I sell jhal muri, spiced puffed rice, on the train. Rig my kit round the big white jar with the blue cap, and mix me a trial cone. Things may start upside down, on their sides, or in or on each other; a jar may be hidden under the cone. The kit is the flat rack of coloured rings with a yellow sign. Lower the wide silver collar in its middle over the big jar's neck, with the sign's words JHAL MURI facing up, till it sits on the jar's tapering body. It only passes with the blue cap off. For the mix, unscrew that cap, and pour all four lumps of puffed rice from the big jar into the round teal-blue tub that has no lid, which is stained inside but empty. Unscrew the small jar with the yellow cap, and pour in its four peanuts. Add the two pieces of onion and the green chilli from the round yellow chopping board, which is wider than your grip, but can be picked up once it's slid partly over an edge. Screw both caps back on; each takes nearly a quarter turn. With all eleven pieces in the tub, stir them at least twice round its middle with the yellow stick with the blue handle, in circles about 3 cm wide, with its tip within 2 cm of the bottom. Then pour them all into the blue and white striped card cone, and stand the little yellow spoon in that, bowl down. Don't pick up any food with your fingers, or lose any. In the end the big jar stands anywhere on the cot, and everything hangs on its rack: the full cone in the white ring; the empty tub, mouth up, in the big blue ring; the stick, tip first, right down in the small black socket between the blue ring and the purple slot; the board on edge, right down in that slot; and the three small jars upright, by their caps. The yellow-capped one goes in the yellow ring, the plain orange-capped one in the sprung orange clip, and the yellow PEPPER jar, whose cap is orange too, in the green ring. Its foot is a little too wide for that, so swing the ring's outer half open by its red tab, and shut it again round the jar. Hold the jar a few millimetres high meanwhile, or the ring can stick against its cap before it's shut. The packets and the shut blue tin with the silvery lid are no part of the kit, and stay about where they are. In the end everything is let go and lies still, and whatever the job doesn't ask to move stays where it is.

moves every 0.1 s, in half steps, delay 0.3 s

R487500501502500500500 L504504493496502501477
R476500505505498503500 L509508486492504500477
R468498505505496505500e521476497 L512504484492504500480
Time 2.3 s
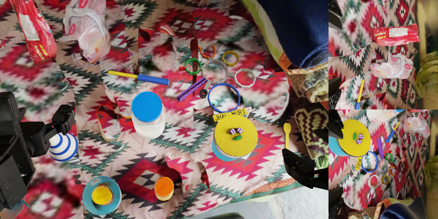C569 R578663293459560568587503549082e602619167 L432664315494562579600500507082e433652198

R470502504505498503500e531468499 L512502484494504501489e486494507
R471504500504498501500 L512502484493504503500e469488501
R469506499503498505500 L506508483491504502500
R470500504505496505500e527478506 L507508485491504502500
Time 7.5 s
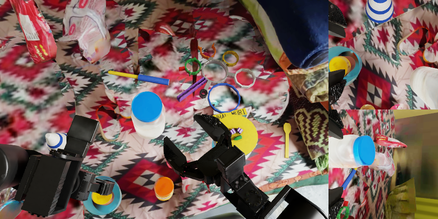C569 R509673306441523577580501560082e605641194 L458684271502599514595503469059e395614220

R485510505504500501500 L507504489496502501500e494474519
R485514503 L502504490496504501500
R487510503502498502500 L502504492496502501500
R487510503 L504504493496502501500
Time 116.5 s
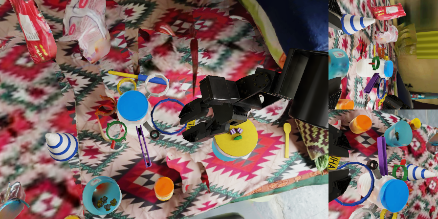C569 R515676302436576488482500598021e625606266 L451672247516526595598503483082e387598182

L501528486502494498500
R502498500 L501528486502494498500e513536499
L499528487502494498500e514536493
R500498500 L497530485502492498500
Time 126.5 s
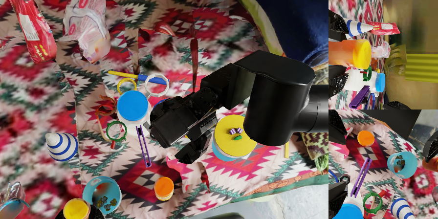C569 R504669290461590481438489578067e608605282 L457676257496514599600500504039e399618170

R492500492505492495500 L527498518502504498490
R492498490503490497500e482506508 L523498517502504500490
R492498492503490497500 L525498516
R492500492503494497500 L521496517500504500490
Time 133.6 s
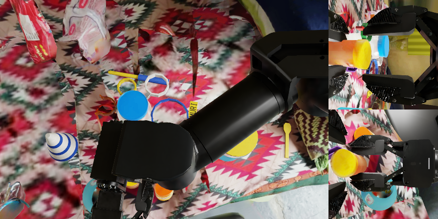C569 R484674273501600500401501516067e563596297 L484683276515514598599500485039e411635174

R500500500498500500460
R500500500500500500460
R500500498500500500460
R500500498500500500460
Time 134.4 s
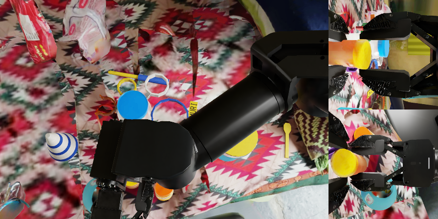C569 R484674273501600500401501516051e563595297 L484683276515514598599500485039e411635174

hold
R500500500500480500490
R500500500500460500490
R502500500500450500490
R502500500498450500490
R502500500498450500490
R500500502500452500490e502498500
R500500502500452500490e498502500
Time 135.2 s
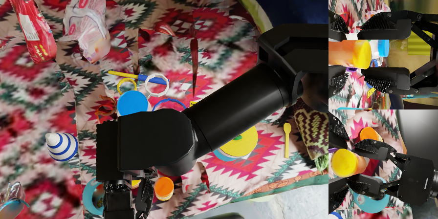C569 R484674273501600500401501488051e564593297 L484683276515514598599500485039e411635174

R500502500498452500490
R500500502500452500490
R500500502500452500490
R500500502500452500490
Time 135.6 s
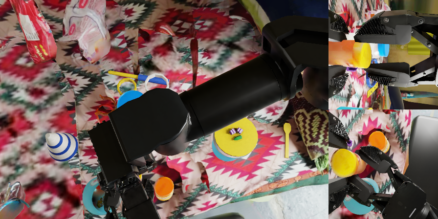C569 R484675273501600500413501450051e563591297 L484683276515514598599500485039e411635174

R500500502500452500490e480504498
R502500502500452500490e479510495
R500500500498452500490
R500500500498452500490
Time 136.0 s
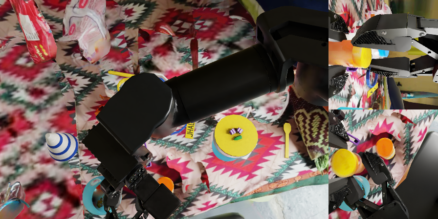C569 R484674273501600501437501423051e559589297 L484683276515514598599500485039e411635174

R502500502500452500490
R502500502500452500490
R502500502500452500490e469516491
R502498502498472498490e483518494
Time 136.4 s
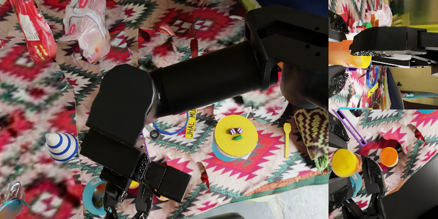C569 R484675273500600500467500406051e554589296 L484683276515514598599500485039e411635174

R500500500498494500490
hold
hold
hold
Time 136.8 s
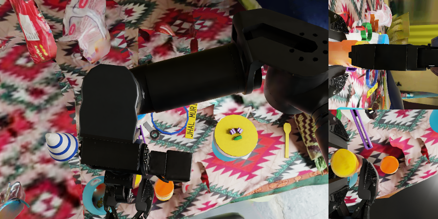C569 R484674273500600500488500401051e550591295 L484683276515514598599500485039e411635174

hold
R502488500
R500474500
R500456502
R500448502
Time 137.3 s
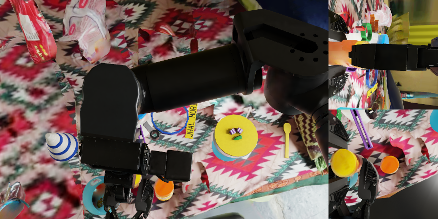C569 R484674273500600500487500401051e550590295 L484683276515514598599500485039e411635174

R499466506
R499488506
hold
hold
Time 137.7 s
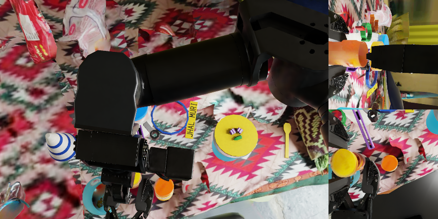C569 R484666273500600499488499401051e550585296 L484683276515514598599500485039e411634174

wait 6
L494500499501510515490
L488500499500520527490
L473496500501522531490
L465494500504520530490
L455496498503520531490
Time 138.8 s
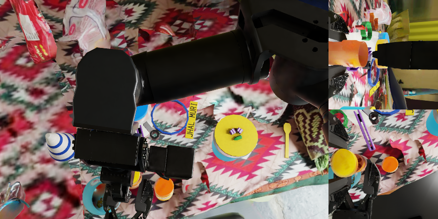C569 R484666273500600500488500401051e550584296 L483684275520516597597508478039e407631175

L451498499501522531490
L449496499501522531490
L447496500501520531490
L447496498501520531490
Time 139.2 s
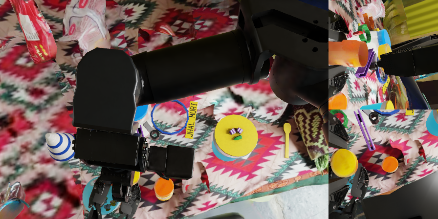C569 R484666273500600500488500401051e550584296 L477684275530520593590526466039e399622178

L447496498503522531490
L449496499503522531490
L447498500501522531490
L451496499502520529490
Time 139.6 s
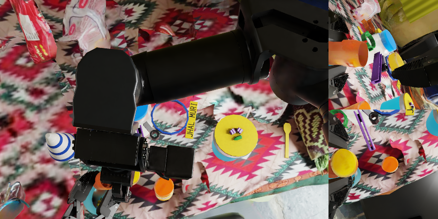C569 R484666273500600500488500401051e550584296 L465684274540528587574547451039e390607181

L457496501503516525490
L469498499502514519490
L473498500502512517490
L475500501502512517490
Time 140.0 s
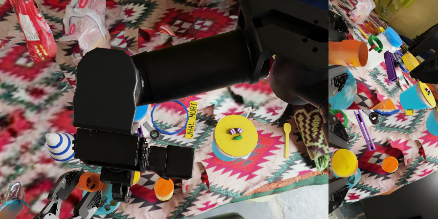C569 R484666273500600500488500401051e550584296 L457684273545536582558559443039e386597183

L479502501500510516490
L481500502501508515490
L491498502502506509490
L492502500502508511490
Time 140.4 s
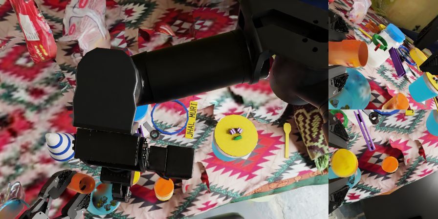C569 R484666273500600500488500401051e550584296 L451684273547542578544566438039e385591184

L490508500500512516490
L485508501501514521490
L493502503501510513490
hold
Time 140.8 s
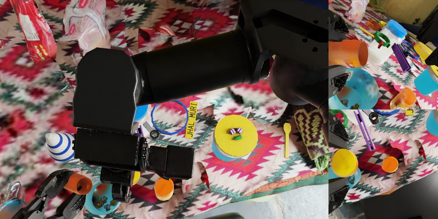C569 R484666273500600500488500401051e550584296 L449686273548546575534569436039e385588185

hold
hold
hold
L502496500507500514490
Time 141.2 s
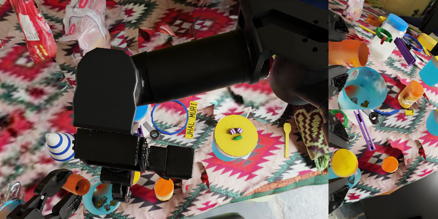C569 R484666273500600500488500401051e550584296 L448686273548548573527571435039e384587185

L502496498514500530490
L510496494515500532490
L510498490513500532490
L512500492511498531490
L516500491511498531490
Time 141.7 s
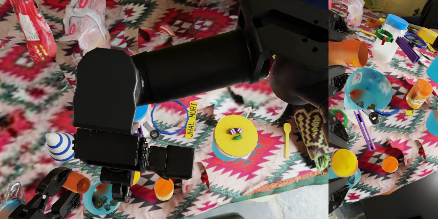C569 R484666273500600500488500401051e550584296 L448685274541549577516579440039e384587185

L517500489512500529490
L515500489512500529490
L512502490510500527490
L514502491509500525490
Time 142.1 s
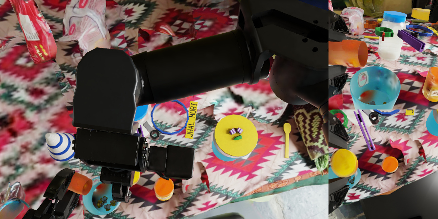C569 R484666273500600500488500401051e550584296 L449684274527550582493586450039e386592183

L510504490509498525490
L510504490511498523490
L510504490509500523490
L510504490509500525490
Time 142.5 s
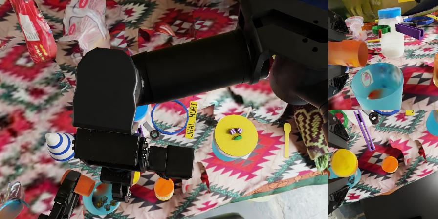C569 R484666273500600500488500401051e550584296 L450684273518548586477587456039e388601180

L512502492509500525490
L512504490509500523490
L512502492511498525490
L512504490511498525490
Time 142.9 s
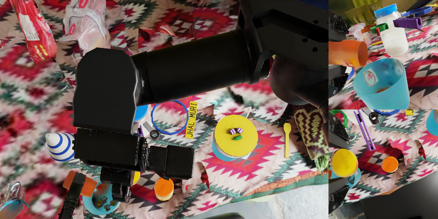C569 R484666273500600500488500401051e550584296 L451683272510544590461584463039e393611177

L514502491509500523490
L510502492509500525490
L510498492511500525490
L510498494511500525490
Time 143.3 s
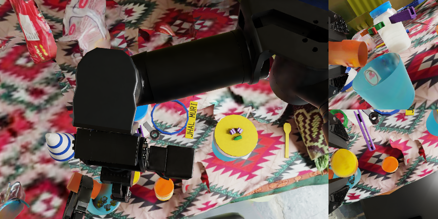C569 R484666273500600500488500401051e550584296 L453683271501537593444577470039e399621174

L510498494510500521490
L509500496508500518490
L505502495504498511490
L505500497503498507490
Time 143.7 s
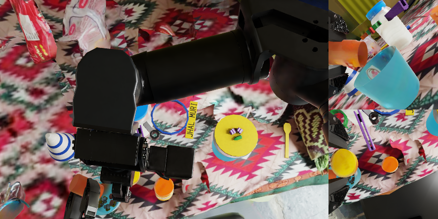C569 R484666273500600500488500401051e550584296 L455682271495529596431568476039e404626172

L505500497
L503502497
hold
hold
